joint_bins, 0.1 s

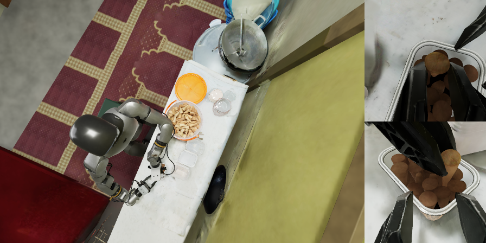R joints -18 -42 19 47 30 -33 77, 254 -172 51, 28 85 -44, 95 -32 0, 36. L joints -69 13 -89 8 -87 19 37, 275 -137 62, 49 -56 -66, -77 -64 -3, 16. Camera 249 171 1035, -2 4 -100, 86 50 0

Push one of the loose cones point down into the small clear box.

128 128 128 128 128 128 128 109 128 128 128 129 128 128 128 30
